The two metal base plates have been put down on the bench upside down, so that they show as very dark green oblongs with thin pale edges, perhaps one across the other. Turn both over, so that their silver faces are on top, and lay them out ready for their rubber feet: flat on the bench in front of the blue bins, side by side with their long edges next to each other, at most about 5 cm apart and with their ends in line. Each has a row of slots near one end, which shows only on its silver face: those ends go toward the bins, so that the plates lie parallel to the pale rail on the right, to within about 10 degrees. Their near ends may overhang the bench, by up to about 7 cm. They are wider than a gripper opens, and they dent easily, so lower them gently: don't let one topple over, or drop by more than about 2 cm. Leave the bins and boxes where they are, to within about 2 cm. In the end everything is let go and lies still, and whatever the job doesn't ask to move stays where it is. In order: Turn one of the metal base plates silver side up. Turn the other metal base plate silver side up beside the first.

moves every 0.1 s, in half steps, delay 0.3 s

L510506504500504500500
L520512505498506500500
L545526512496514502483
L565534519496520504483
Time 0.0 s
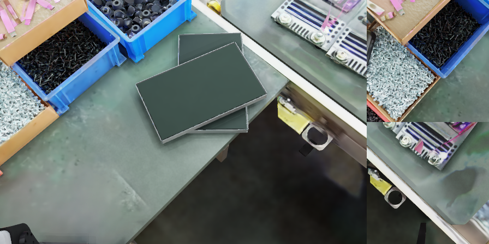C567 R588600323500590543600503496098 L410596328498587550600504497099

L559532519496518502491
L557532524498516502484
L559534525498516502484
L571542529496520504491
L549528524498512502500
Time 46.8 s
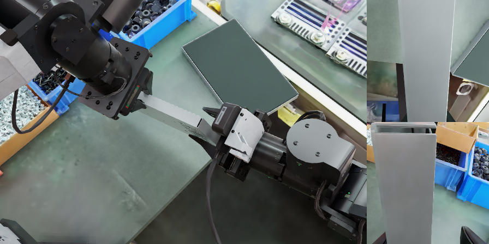C567 R496628308417523551547479586045 L475626314525597506548482586016

R543540474489500486500 L502492504
R537546478489500484500 L502492504
R529548483489498486500 L502492502
R525546485489498486500 L500492502
R521544487491498488500 L500494502
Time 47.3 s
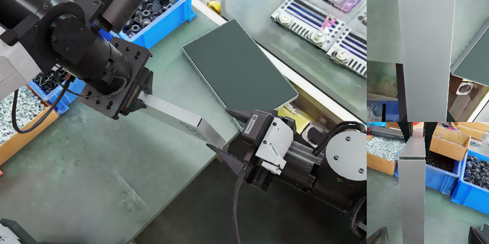C567 R503623303417520552548479585057 L475626314525597506548482586016

R521540485491498488500 L500496500
R521538485492498490500
R521536485492498490500
R517538487492498490500
R512540491492500490500 L500500500506524504490
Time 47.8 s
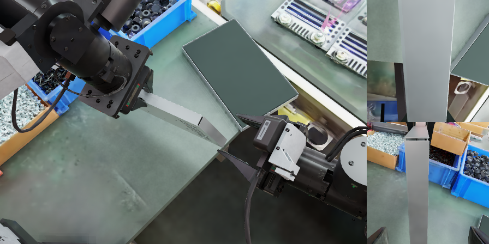C567 R507623301417522552548479585057 L475625314526596507548480586016

R508542494491500488500 L500502500514548505490
R506542496494500490500 L500502500526586511490
R508540498494500490500 L500502500535614515490
R508536498494500492500 L500502500541634516490
R504528498496500494500 L500502498543644518490
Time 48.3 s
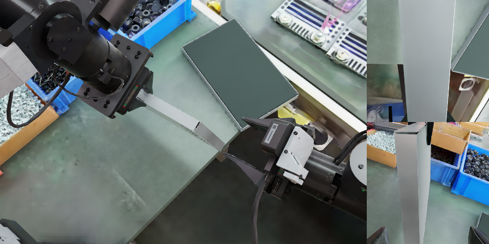C567 R509623300417522552548479585057 L475624314526596508558478578016

R502516500 L500502498545650518490
R500508500 L500502498545652518490
L500502498545654518490
L500502500545654518490
L498502500547654518490
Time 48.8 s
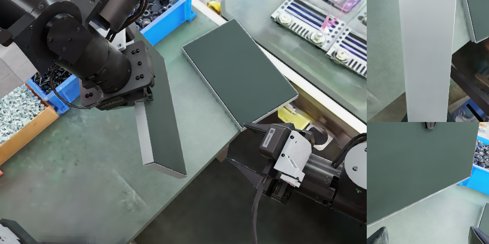C567 R510628300418526551547480586057 L475624316525596510597475498016

L498502500547654518490
L498502500547654518490
L498502500545652518490
L500502500545652518490
L500502500545652518490
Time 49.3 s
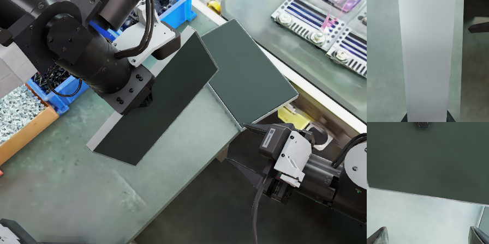C567 R510628300418526551547480586057 L476624317526596512556495417016

L500502498541636516490
L500502498535620515490
L500502498522582509490
L502502498512550505490
L502502498506526502490
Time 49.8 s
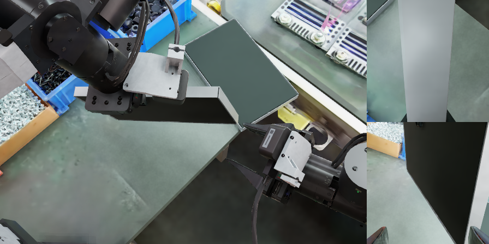C567 R510628300418526551547480586057 L477623317528595513474520406016

L502502498502512502490
L502502498500506500490
L502502496
L502502496
L502502496
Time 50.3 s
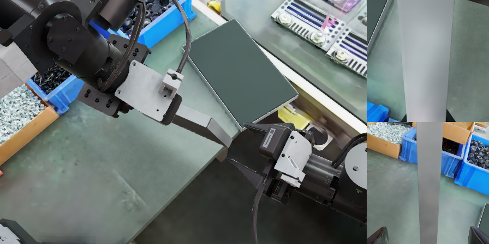C567 R510627300418526551547480586057 L477623317528595513454525415016

L502502496
L502502496
L502502496
L502502496
L502502496
L502502498
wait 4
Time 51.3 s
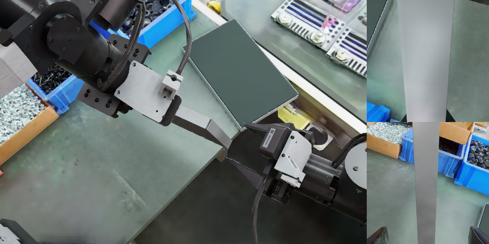C567 R510627300418526551547480586057 L477623317529595513454525415016

hold
R496500502
R490500506
R477500513502498504495
R465500520502498506495
R469490517504498508500
R471478515506498510493
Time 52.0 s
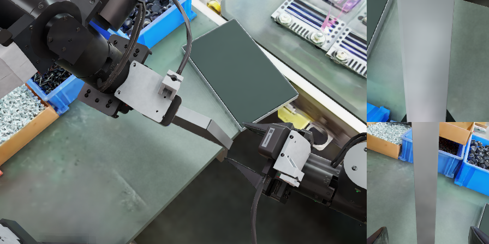C567 R509628300418527551547480586055 L478623317529595512454525415016

R473466513509500514493
R471466513509498514500
R471470513509498512500
R471466513509500512500
R474462511507500512500
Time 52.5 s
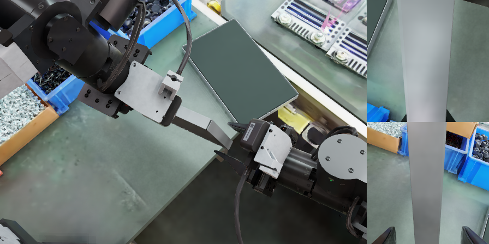C567 R504633303418528550546480586046 L478623317529595512454525415016

R474462511507500512500
R476464511507500512500
R478470511504500510500
R482470507504500508483
R484468505504500508483
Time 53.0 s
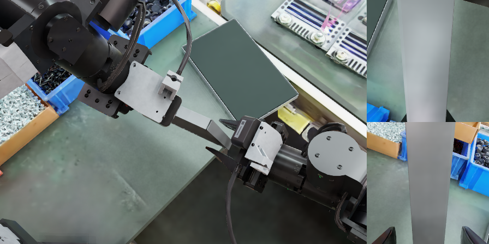C567 R501633305417526550546480586046 L478624317529595512454525415016

R486470505504500508491
R488474503502500506500
R488476505502500506500
R490480502
R496490502500502504471
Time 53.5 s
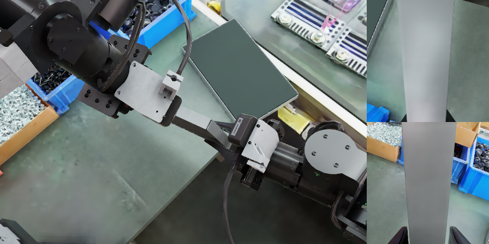C567 R500632306417524550546479586029 L478624317529595512454525415016

R500498502500502502471
R502500502500502500485
R500500502500500500485
R500500502500500500485
hold
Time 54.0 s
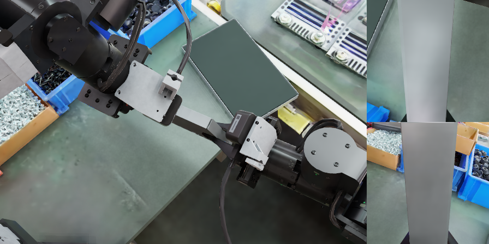C567 R499629306416522550546480586016 L478623317529595512454525415016

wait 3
L500500498498502500535
L500500498498500500535
L500500498500500500527
R498478500506500506490
R498468500508500510490
R498466502508500510490 L496502500
R498468502508500510490 L490478496
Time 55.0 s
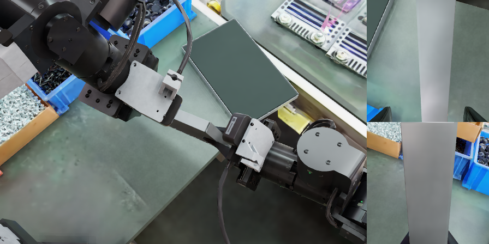C567 R499633306418528549545481587016 L478623317530595512454525415050

R498470502508500510490 L484456495
R496476502506500508490 L478430503498492500505
R498486502504500504490 L475416513496484500505
R500494500 L474444511492484502500
R500498500506500496490 L487484525484472503493
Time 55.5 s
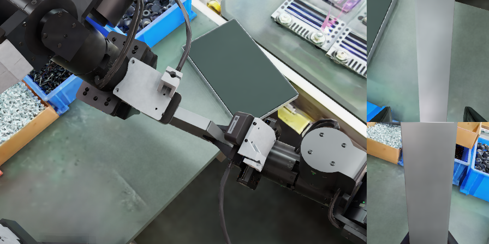C567 R499631306417524550546480587016 L478619317531594513454527415051

R502500498508500492490 L500516538478460501493
R504504498517502479490 L513524560478448495491
R504508494525502469490 L517524569480442491494
R504514492530502461490 L519522571483440489490
R506518494532502455490 L521520575487438487493
